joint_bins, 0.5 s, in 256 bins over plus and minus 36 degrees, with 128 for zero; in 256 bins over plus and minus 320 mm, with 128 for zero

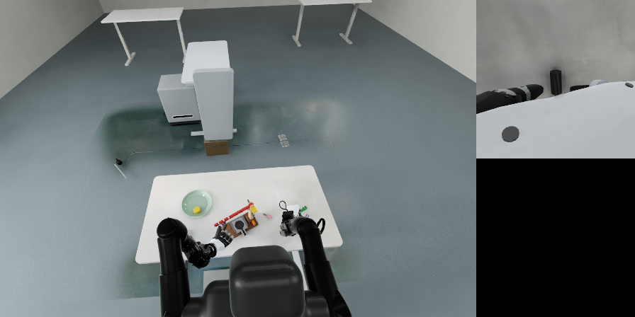R joints 97 1 -76 73 -12 -21 -28, 466 -282 43, -1 2 -100, 96 -28 -1, 27, tips -26 117 185, -32 169 206, -38 125 157, -59 130 148, -79 136 140. L joints -108 12 59 -118 -127 -31 -26, 397 102 186, 94 -35 6, 3 -9 -99, 35, tips 10 114 197, 11 182 203, 23 127 151, 45 133 146, 66 138 140. Camera -45 34 1238, 65 -2 -76, -5 -100 -2

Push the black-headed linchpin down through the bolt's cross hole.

122 127 133 125 116 127 120 87 128 128 128 128 128 128 128 128 128 128 128 128 128 128 128 128 128 128 128 128 128 128 110 128 128 128 128 128 128 128 128 128 128 128 128 128 128 128
